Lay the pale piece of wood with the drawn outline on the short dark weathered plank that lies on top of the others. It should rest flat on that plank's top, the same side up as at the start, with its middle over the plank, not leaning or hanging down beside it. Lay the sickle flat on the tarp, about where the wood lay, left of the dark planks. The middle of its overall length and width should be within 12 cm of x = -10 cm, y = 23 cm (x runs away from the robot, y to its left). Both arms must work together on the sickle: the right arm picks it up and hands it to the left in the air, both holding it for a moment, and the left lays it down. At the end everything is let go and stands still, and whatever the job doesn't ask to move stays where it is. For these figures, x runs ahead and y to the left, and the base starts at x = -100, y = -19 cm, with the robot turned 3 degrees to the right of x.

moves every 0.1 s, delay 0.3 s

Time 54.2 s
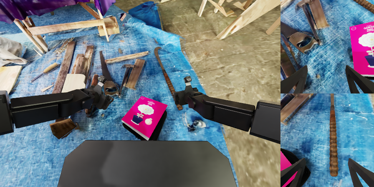C560 R553658339483573567597500524079e608576272 L455647327535580550582500443069e386561273

B499489500
B499494500
hold
hold
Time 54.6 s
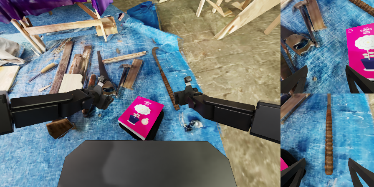C560 R553658339483573567597500524079e608576272 L455647327535580550582500443069e386561273

hold
R499509503501500499500
R498517505501500498500
R498530509500500496492
R491538510500500495492
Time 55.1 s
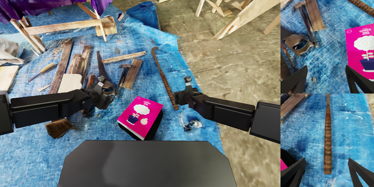C560 R553658340483572567597500524079e607577273 L455647327535580550582500443069e386561273

R492533509500500496495
R495529507500500496494
R501526508501501496494
R499525507500501496500
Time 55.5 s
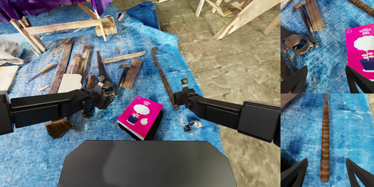C560 R552669343486572568597495524071e600581275 L455647327535580550582500443069e386561273

R494521504500500497500
R494517503
R496512501
R497511501499500498500
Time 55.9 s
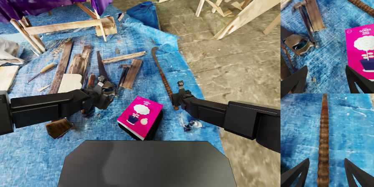C560 R553676347491572569597490523064e593584277 L455647327535580550582500443069e386561273

R495510501
R491510503
R491509504501500499500
R494509503
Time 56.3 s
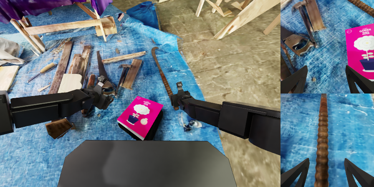C560 R554680347492572569597488523064e589586278 L455647327535580550582500443069e386561273

R494509502
R495507500
R495505499
R493503499
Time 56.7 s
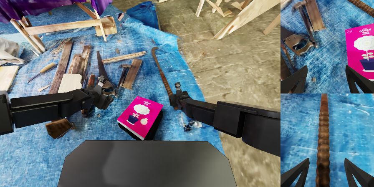C560 R553682349493572569597487523064e586587279 L455647327535580550582500443069e386561273

R493503499
R493503498
R494502499
R496502499
R498501500
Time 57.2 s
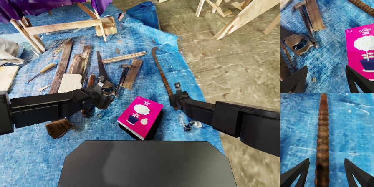C560 R552682349493572569597487523064e585587279 L455647327535580550582500443069e386561273

hold
hold
hold
R499505501500499500495
